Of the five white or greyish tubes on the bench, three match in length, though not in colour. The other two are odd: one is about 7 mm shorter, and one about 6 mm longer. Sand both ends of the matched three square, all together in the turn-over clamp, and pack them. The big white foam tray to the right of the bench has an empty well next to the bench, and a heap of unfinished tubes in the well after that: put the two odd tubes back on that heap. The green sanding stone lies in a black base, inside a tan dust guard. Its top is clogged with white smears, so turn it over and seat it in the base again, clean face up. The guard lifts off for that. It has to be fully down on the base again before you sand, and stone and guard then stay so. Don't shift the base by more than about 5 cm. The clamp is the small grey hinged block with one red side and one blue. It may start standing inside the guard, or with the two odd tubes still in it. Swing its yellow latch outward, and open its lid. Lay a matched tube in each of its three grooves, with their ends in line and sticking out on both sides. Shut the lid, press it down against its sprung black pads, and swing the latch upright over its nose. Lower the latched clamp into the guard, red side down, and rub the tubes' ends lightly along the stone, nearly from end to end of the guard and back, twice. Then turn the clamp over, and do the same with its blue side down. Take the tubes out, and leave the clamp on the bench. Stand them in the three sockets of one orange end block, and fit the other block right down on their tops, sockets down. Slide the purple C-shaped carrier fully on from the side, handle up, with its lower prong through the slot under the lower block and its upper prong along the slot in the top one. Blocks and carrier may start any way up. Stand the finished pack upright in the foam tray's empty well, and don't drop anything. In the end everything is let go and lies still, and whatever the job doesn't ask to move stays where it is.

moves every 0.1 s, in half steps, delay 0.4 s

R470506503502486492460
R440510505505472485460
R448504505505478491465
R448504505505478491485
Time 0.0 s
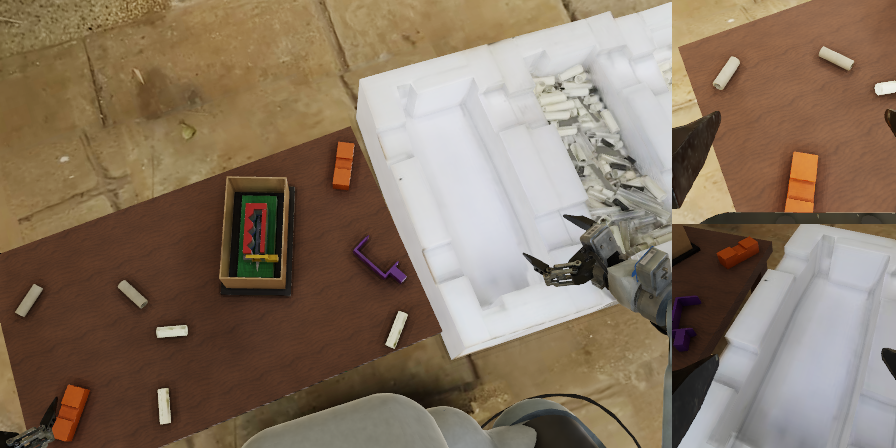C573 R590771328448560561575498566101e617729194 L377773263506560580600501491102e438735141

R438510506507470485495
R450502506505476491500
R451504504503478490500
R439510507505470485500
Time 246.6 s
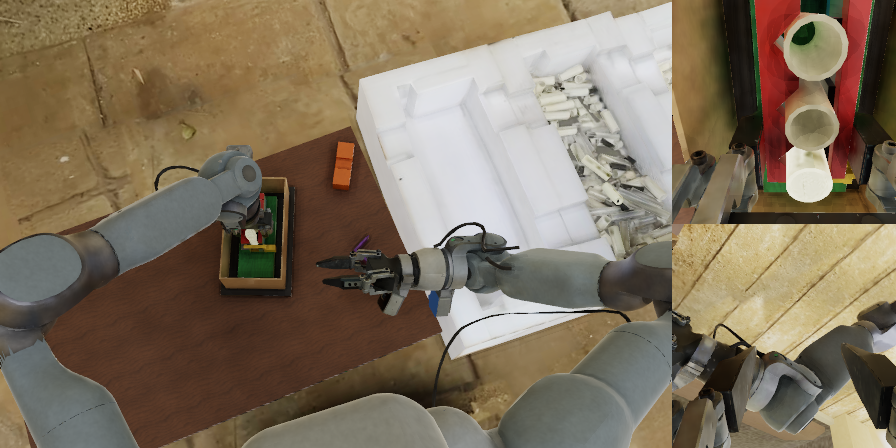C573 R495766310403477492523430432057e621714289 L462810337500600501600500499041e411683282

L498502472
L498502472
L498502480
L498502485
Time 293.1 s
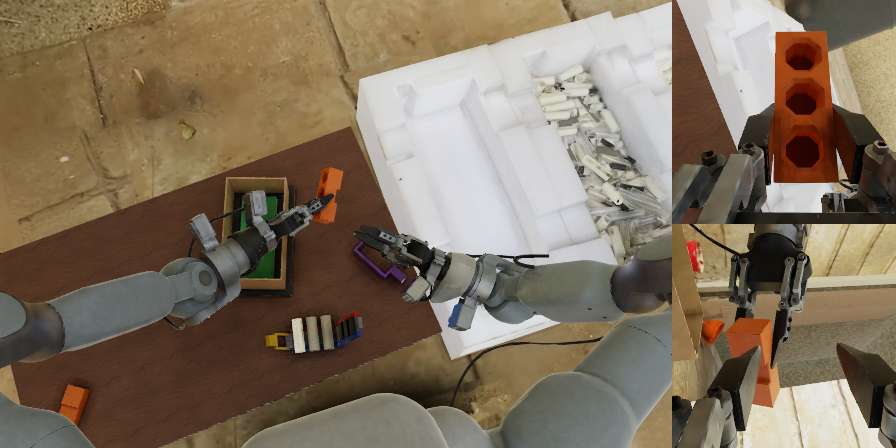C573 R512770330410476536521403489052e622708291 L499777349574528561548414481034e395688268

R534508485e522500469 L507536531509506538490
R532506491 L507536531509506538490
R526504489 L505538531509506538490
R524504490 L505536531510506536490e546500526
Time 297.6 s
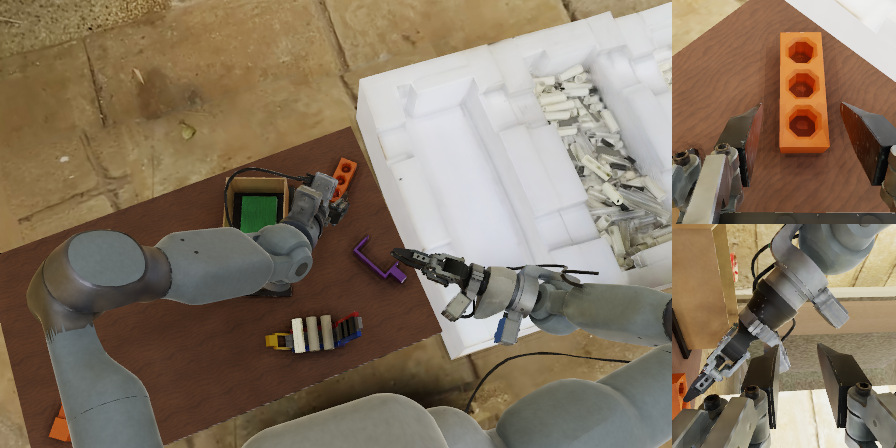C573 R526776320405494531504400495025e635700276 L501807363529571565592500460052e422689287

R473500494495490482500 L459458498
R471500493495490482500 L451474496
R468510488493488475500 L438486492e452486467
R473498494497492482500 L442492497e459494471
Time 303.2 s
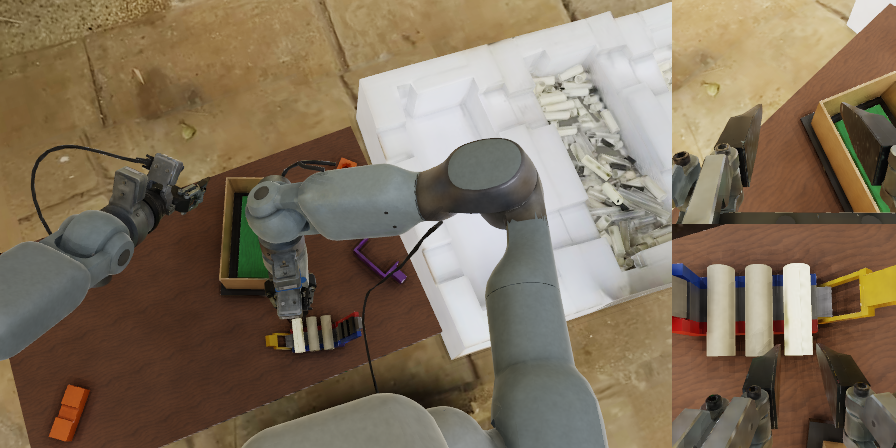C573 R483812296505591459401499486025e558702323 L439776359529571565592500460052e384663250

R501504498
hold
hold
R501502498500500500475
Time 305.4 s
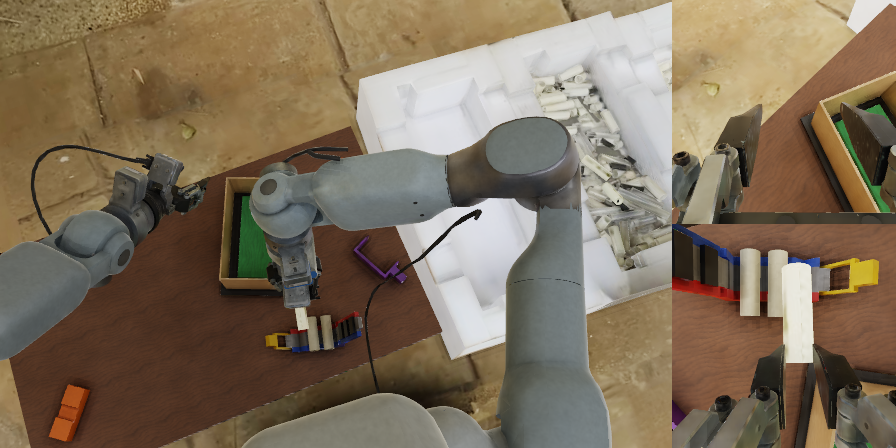C573 R486795305500597477402496481018e568688325 L439776359529571565592500460052e384663250

R520498552531490514490
R522498552531492514490
R522498551532492512490
R521496554532492512490
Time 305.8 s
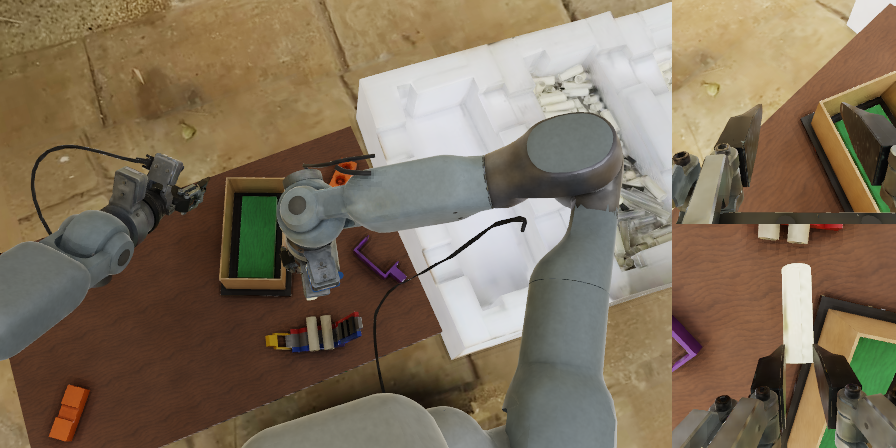C573 R489792318491600501404491473018e579683323 L439776359529571565592500460052e384663250

R519498554531490514490
R523498555531492514490e555518477
R524502551530492511490e551522476
R523506549528492512490
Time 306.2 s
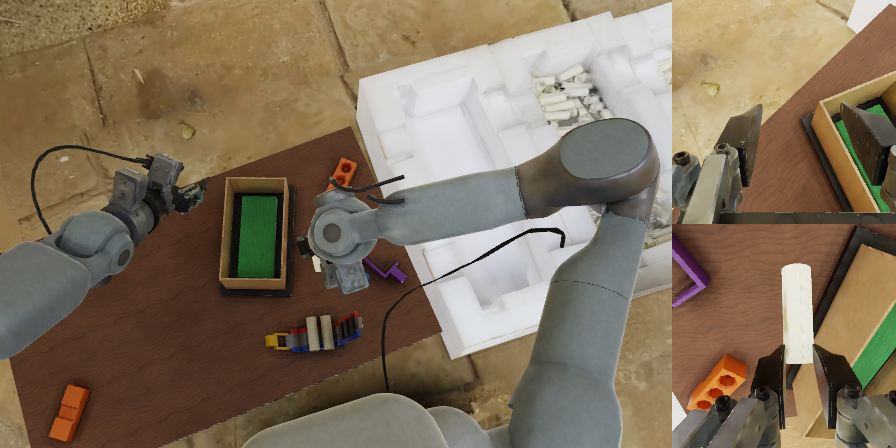C573 R493791332478594527408490463018e590683319 L439776359529571565592500460052e384663250

R522504552530492513490
R525504556532494512490
R526506554530494511490
R527508556530494511490
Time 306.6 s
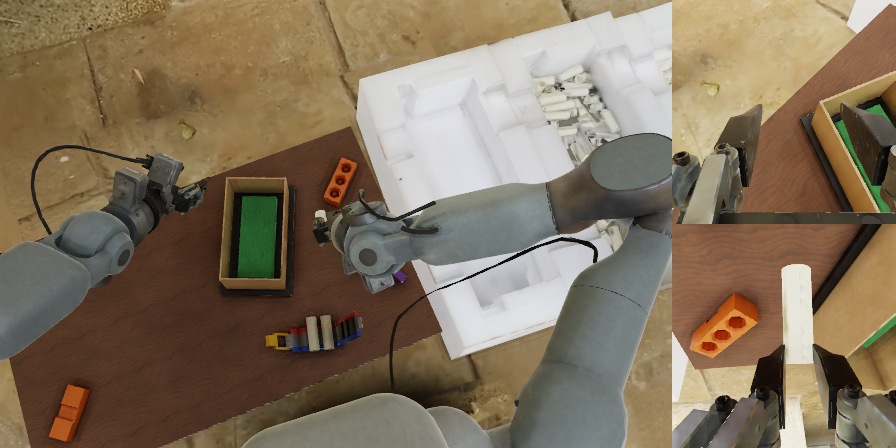C573 R496790345466582547412490453018e599685315 L439776359529571565592500460052e384663250

R529514557530494511490e527530479
R527518550524494509490e520532483
R526520539517498505490
R519514535515500505490
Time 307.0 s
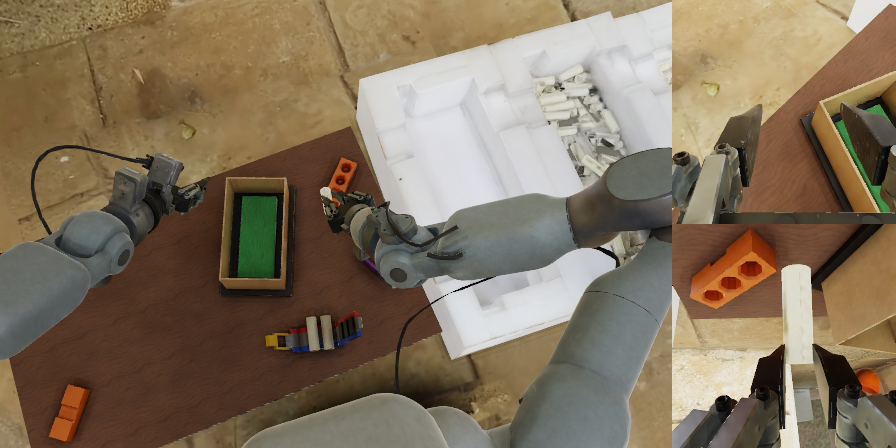C573 R498789357455564562416494446018e605688311 L439776359529571565592500460052e384663250

R513518527511498503490
R511518520510498503490
R511512520510500503490
R508512515506500502490
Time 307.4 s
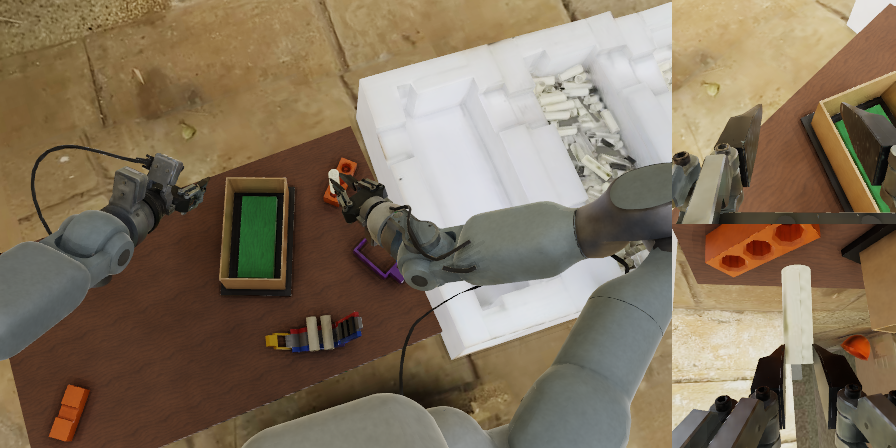C573 R502791365449551569419497442018e608693309 L439776359529571565592500460052e384663250

R507510512506498502490e507522490
R505508512506498502490e510524486
R512510516504502501490
R509506517506502502490
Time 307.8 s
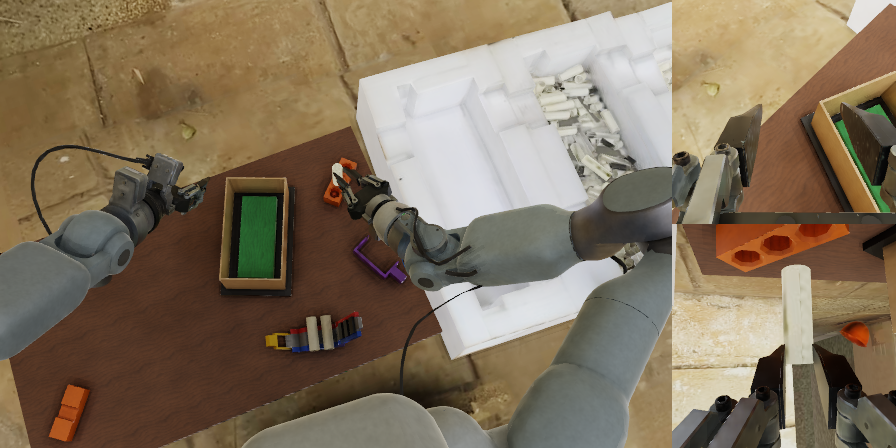C573 R503794368447546571419499441018e608696309 L439776359529571565592500460052e384663250

R505502512
R503504505
hold
R501498502
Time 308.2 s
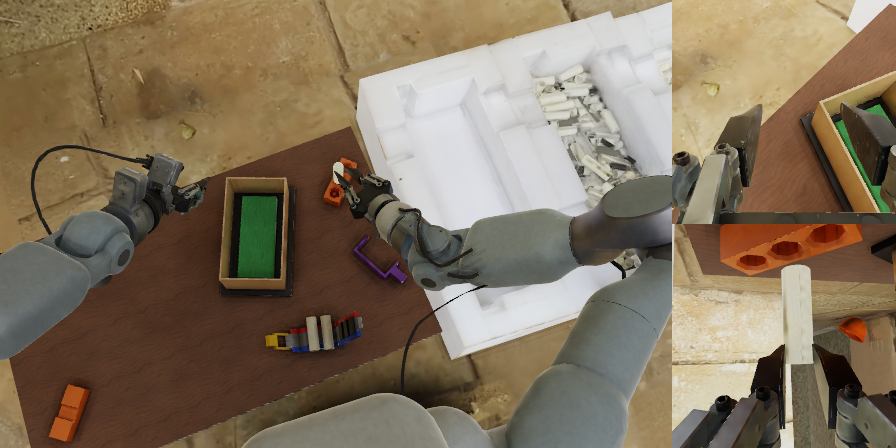C573 R504795370445542573420500440018e608699307 L439776359529571565592500460052e384663250

R501498502
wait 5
R502504501
R502506499
R504510495
R504512495e510518488
R501512496e510520486
R504512499
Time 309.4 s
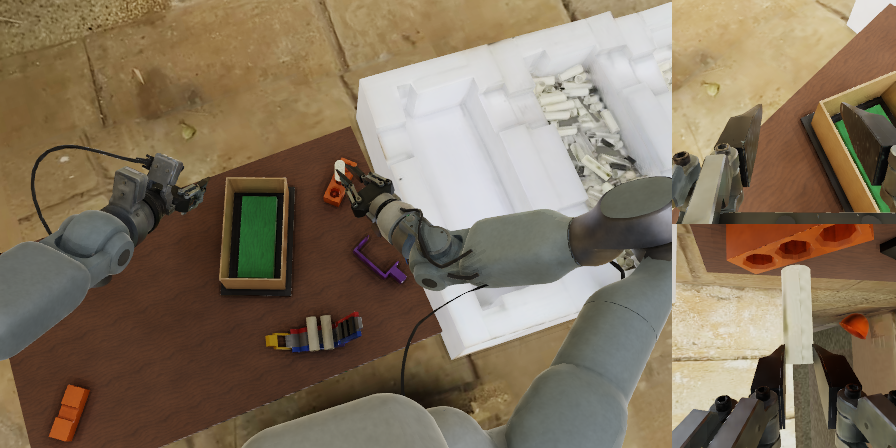C573 R504796370445541573420500440018e608700307 L439776359529571565592500460052e384663250

R504510501
R502510501
R500508500
R496508499e505516489
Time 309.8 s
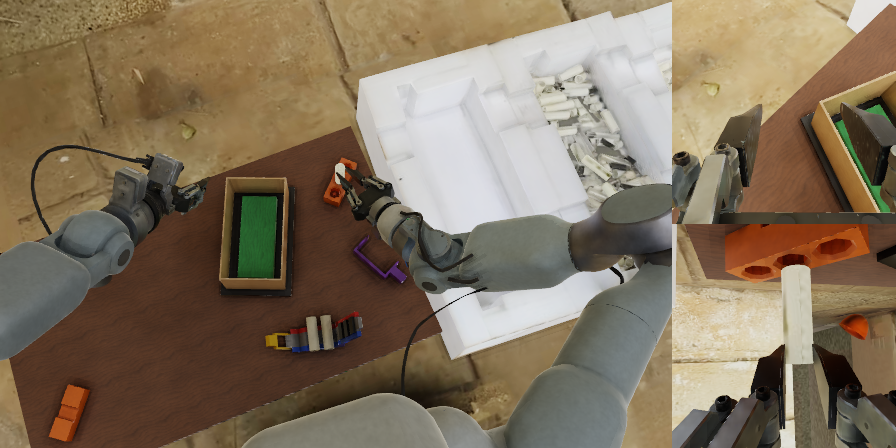C573 R504798369445541573420500440018e609703306 L439776359529571565592500460052e384663250

R499512498e508520488
R504516499
R504514499
R502516499
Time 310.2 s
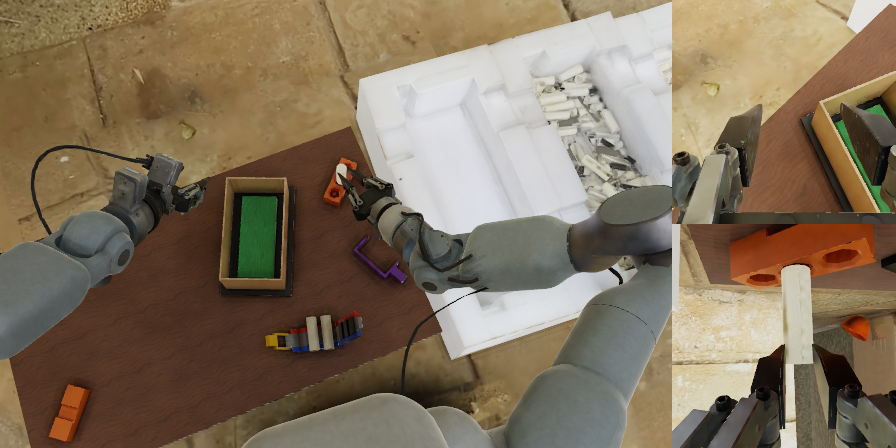C573 R504799370445541573420500440018e609704305 L439776359529571565592500460052e384663250

R499514498
R501512498e505516489
R501508498e507514490
R502504499
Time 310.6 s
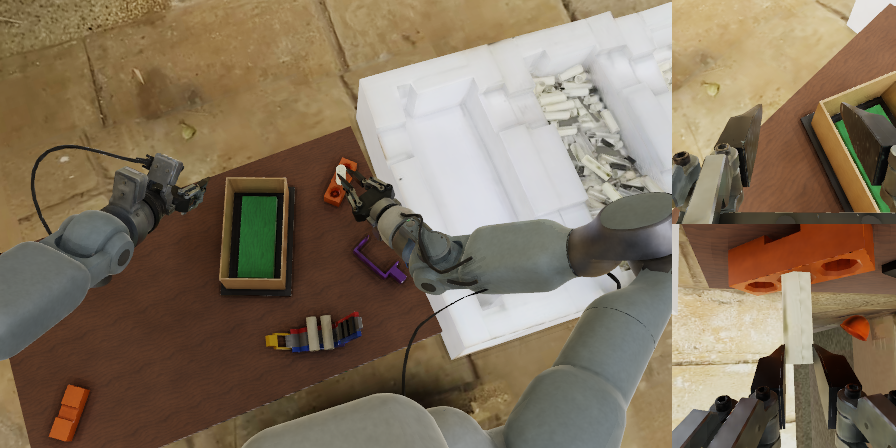C573 R505801370446541573420500440018e610707304 L439776359529571565592500460052e384663250

hold
hold
R502502501
R502502501
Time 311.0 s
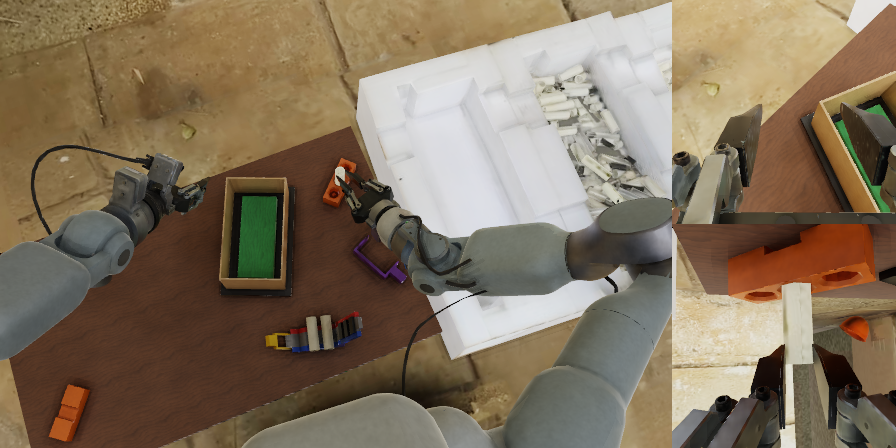C573 R504802370445541573420500440018e610709303 L439776359529571565592500460052e384663250

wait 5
R502502499500500500514
R502502501500500500507
R502502501500500500505
hold
hold
hold
hold
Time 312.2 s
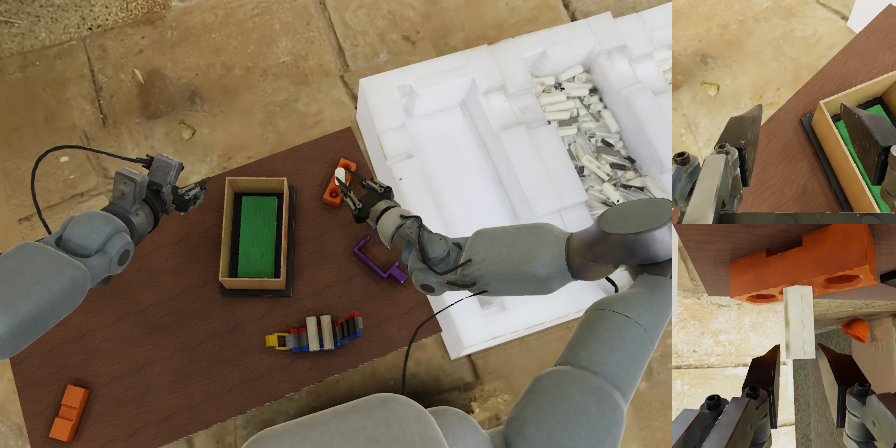C573 R505803370445541573420500440025e610709303 L439776359529571565592500460052e384663250

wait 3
R515486477
R530474455498500499500
R533474447
R506482445485504495500
R489494445472508489500e516488490
R472488446468506488500e505492497
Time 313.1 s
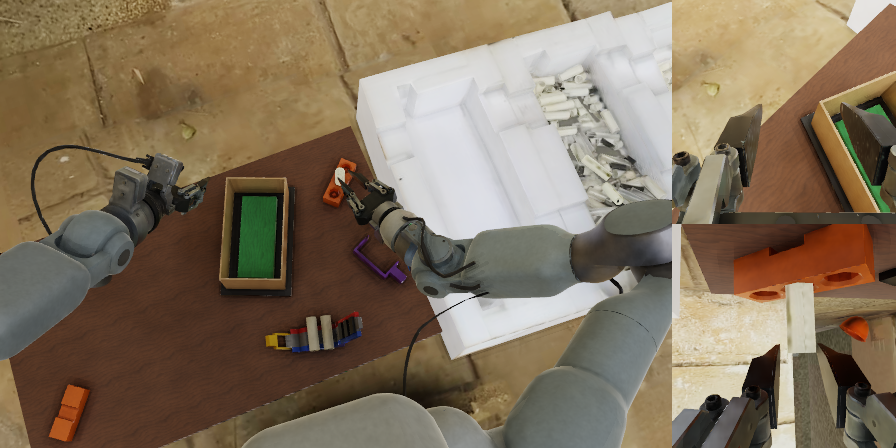C573 R507801367446541573420500440025e612708302 L439776359529571565592500460052e384663250

R473490452468508488500
R473494450470506489500
R468490453470506489500
R472492454470506489500
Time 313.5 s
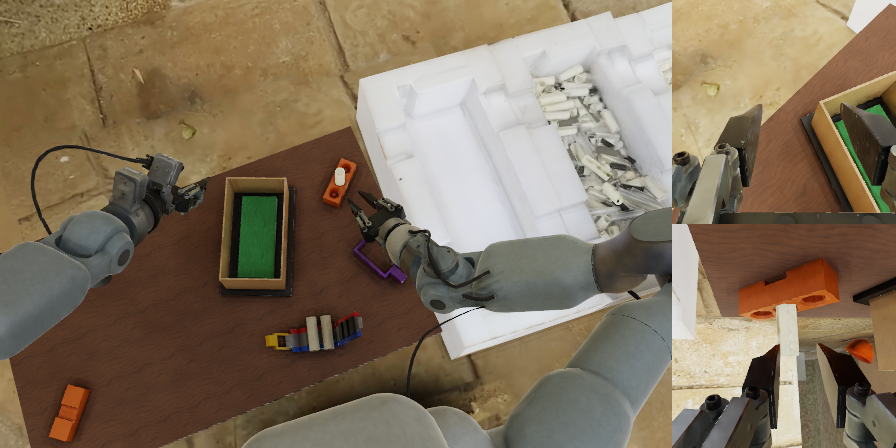C573 R510801356452555568417497444025e617704299 L439776359529571565592500460052e384663250

R469490457470506489500
R473494457470508489500
R471494458470506489500
R473496457470506487500
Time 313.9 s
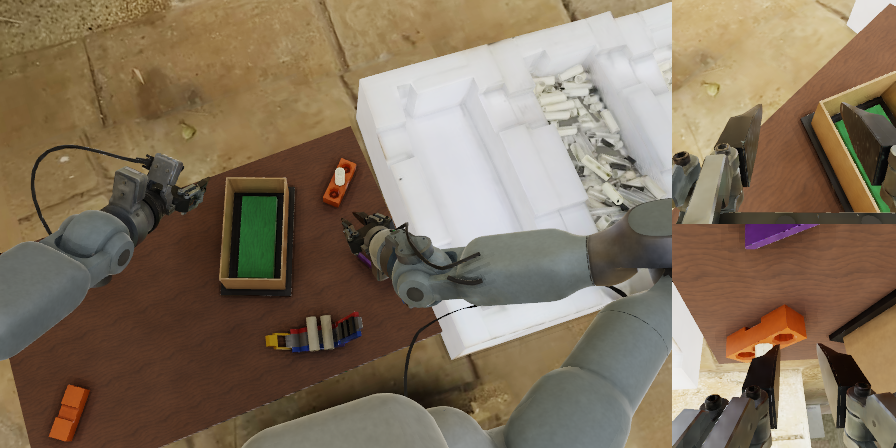C573 R506802344464577553413492452025e613703303 L439776359529571565592500460052e384663250

R475496463470508487500e458518523
R476496461470508487500e456520520
R478500462470508489500
R477502458468508488500
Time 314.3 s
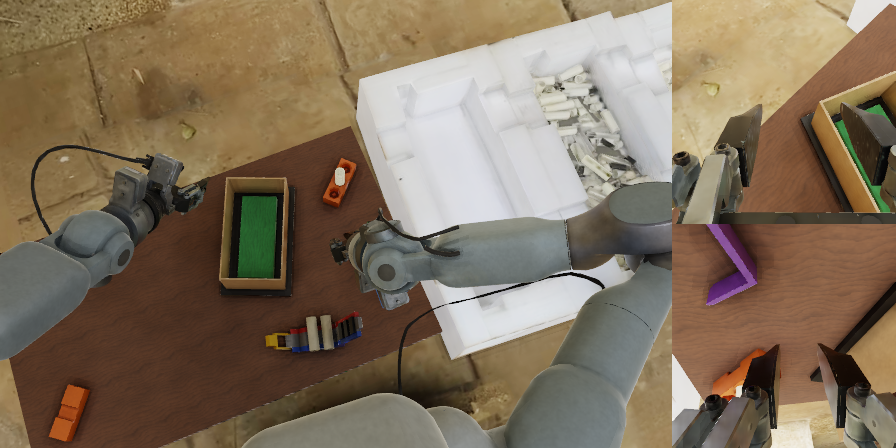C573 R502803333475590534409490460025e606704308 L439776359529571565592500460052e384663250

R479500465470508487500
R477498466470508487500
R480500463469508486500
R479500465470508487500
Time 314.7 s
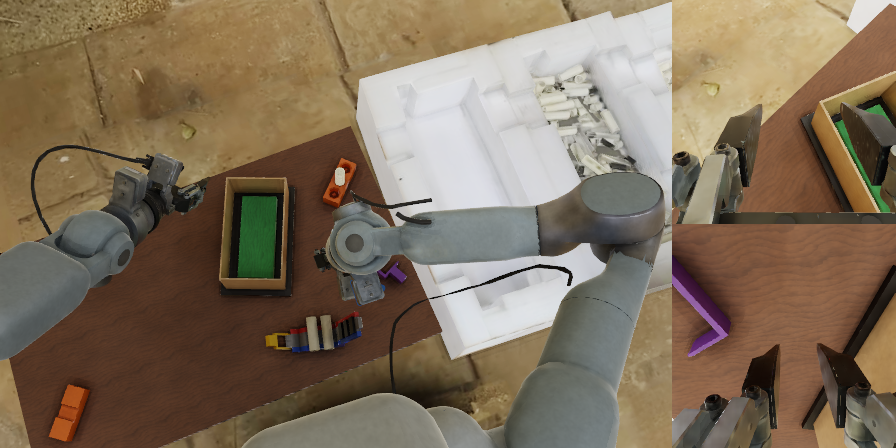C573 R499804323485598512406489469025e596706313 L439776359529571565592500460052e384663250

R481502465470508487500e441484524
R483502468472508488500e443476525
R487502480479506487500
R491502483482504490500
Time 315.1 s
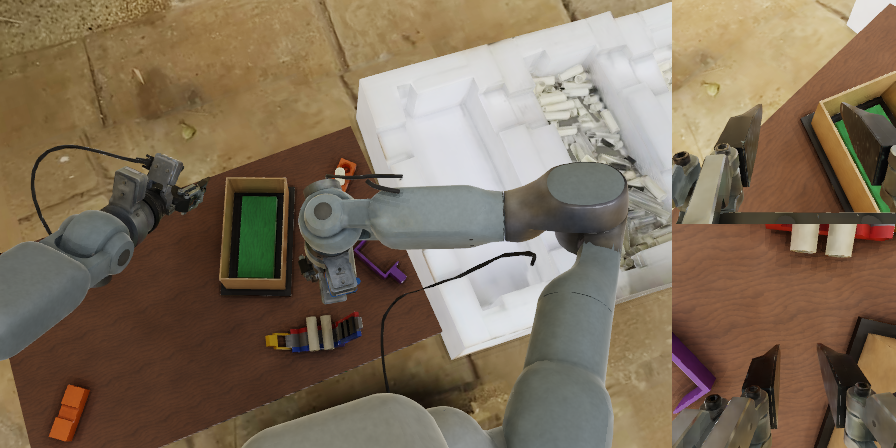C573 R495804314494599492403492475025e587707316 L439776359529571565592500460052e384663250

R494500492491502495500
R496502493493502496500e475466513
R494500484491502495500e468460516
R495500494493502494500
